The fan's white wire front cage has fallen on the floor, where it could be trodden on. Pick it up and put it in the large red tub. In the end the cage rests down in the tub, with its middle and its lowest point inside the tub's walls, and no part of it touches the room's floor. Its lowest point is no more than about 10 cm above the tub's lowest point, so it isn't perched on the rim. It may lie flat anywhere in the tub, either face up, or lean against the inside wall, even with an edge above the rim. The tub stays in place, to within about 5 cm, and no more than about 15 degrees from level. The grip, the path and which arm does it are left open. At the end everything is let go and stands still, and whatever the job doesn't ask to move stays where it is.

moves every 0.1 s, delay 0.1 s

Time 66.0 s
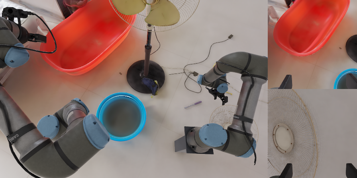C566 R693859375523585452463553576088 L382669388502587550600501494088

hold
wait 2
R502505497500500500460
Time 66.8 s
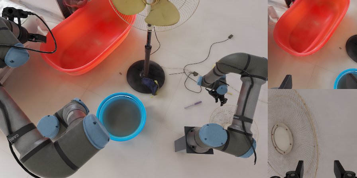C566 R694863373524585453462553576051 L382669388502587550600501494088

R503513493
R503514493
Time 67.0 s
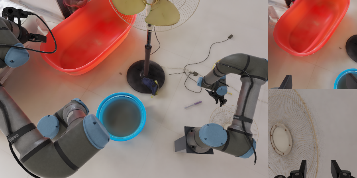C566 R695865371523585452462553576044 L382669388502587550600501494088

R503513494
R503512494
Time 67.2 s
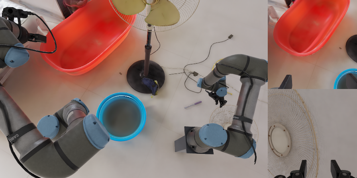C566 R695868370523585453462553576044 L382669388502587550600501494088

R503510494
R503509495
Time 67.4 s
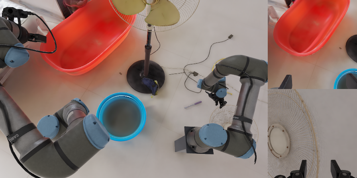C566 R696870369523585453462553576044 L382669388502587550600501494088

R503509496
R502508497
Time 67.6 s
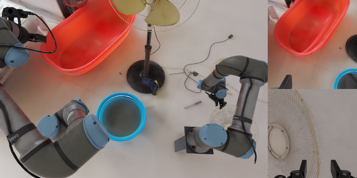C566 R696871368523585453462553576044 L382669388502587550600501494088

R502507497
R501505497
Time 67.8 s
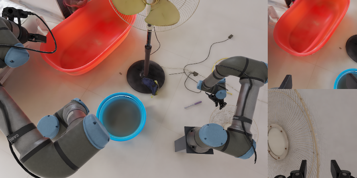C566 R697873367523585453462553576044 L382669388502587550600501494088

R502505497
R501505497
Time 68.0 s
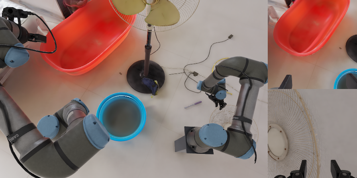C566 R697874367523585453462553576044 L382669388502587550600501494088

R501505497
R501504498
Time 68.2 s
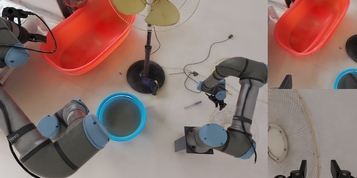C566 R697875366523585453462553576044 L382669388502587550600501494088

R501504499
R501504499
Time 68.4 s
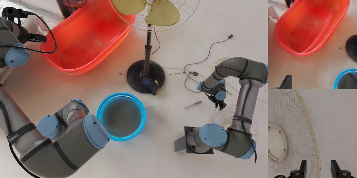C566 R697875366523585453462553576044 L382669388502587550600501494088

R501503499
R501503498
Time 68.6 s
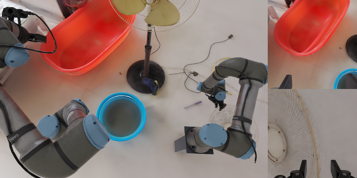C566 R697876366523585453462553576044 L382669388502587550600501494088

R501502499
R501503499
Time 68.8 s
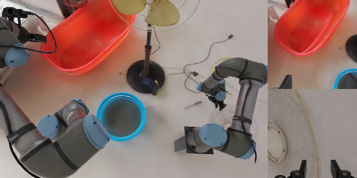C566 R698877365523585453462553576044 L382669388502587550600501494088

R501502499
R501503498
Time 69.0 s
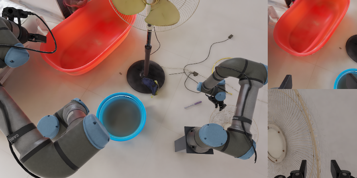C566 R698877365523585453462553576044 L382669388502587550600501494088

R501502499
R501503498
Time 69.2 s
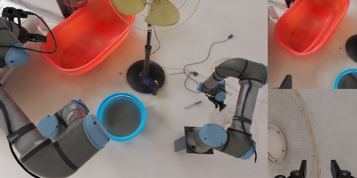C566 R698877365523585453462553576044 L382669388502587550600501494088

R501502499
R500503499
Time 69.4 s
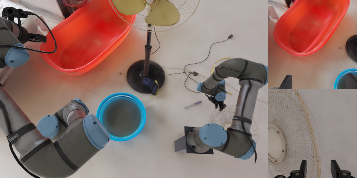C566 R698878365523585453462553576044 L382669388502587550600501494088

R500502499
R500502499
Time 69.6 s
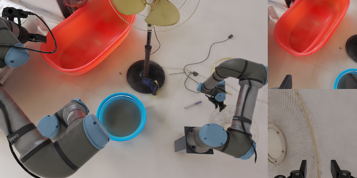C566 R698878364523585453462553576044 L382669388502587550600501494088

hold
hold
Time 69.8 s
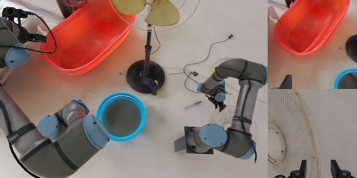C566 R698879364523585453462553576044 L382669388502587550600501494088

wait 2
R501501500500500500460
R500501500500500500460
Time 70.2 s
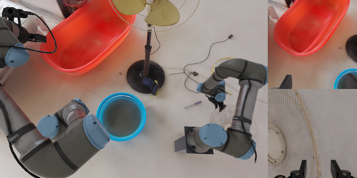C566 R698879364523585453462553576043 L382669388502587550600501494088

R500500500500500500460
R500500500500500500473
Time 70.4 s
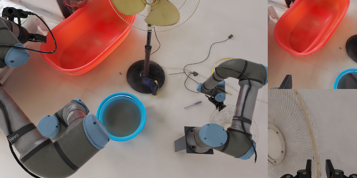C566 R698879364523585453462553576019 L382669388502587550600501494088

R500500500500500500490
hold
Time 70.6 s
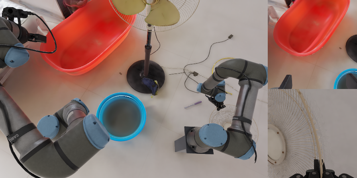C566 R698879364523585453462553576004 L382669388502587550600501494088

hold
hold
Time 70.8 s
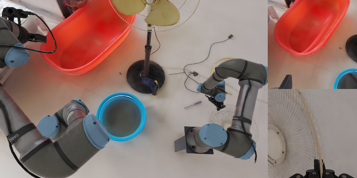C566 R698879364523585453462553576003 L382669388502587550600501494088

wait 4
R496490507500502500497
R493480514500503500497
R486466528500506500497
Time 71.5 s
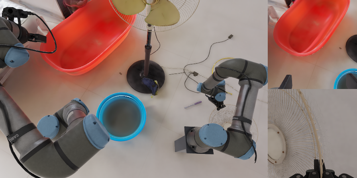C566 R698877365522585452463553576004 L382669388502587550600501494088

R482460535500508500497
R477459542500510500497
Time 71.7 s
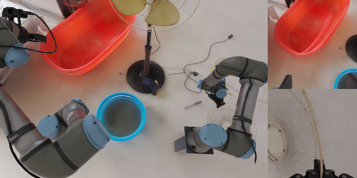C566 R695871370520585451466553578004 L382669388502587550600501494088

R475462543500511499497
R471465544500512499497
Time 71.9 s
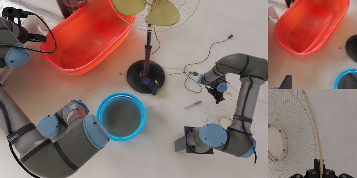C566 R690864378517585450471553580004 L382669388502587550600501494088

R470465544500513500497
R467465543500514500497
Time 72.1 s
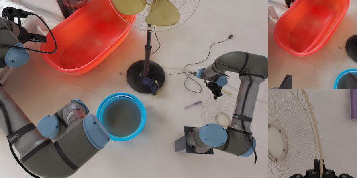C566 R685857386514585449478553582004 L382669388502587550600501494088

R466466541500514500497
R462466538500515500497
